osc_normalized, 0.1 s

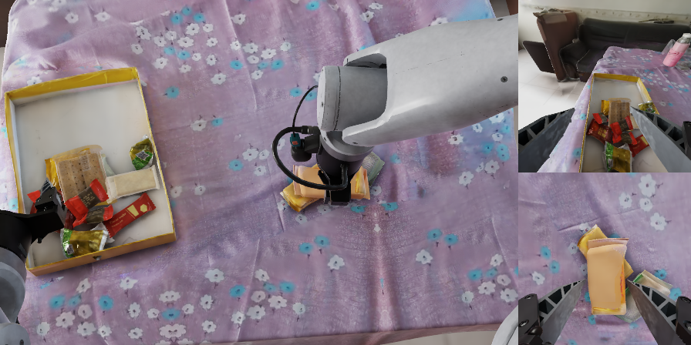R 327 -241 33, -1 1 -100, 88 -48 -1, 62. L 452 186 168, 80 -15 -58, -16 -99 4, 83. Camera 100 2 825, 34 -17 -93, -44 -90 0

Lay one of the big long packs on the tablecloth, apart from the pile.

[0.000, 0.000, 0.000, 0.000, 0.000, 0.000, -0.47, 0.000, 0.000, 0.000, 0.000, 0.000, 0.000, -1.00]
